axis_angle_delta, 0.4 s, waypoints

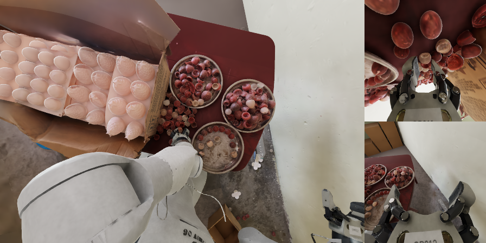R 456 -350 297, 92 25 -29, 25 -97 -2, 126. L 320 171 33, 22 25 -94, -21 96 21, 29. Camera 389 200 704, -3 -2 -100, 53 -85 0

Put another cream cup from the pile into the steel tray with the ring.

left position: 0.3 0.3 -1.1; rotation: -0.11 -0.48 -0.87 0.1; gripper: 2.9
